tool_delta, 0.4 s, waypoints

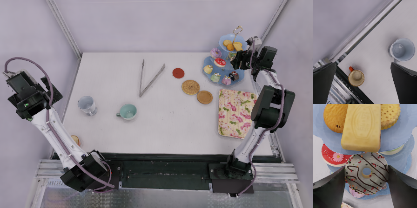R 422 770 717, -27 37 89, 96 2 28, 60. L -473 639 388, -55 63 55, 70 1 71, 86. Camera 941, -2 86 50, 100 2 0

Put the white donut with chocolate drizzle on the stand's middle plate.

R503500504501501499483 L500500500500500500500
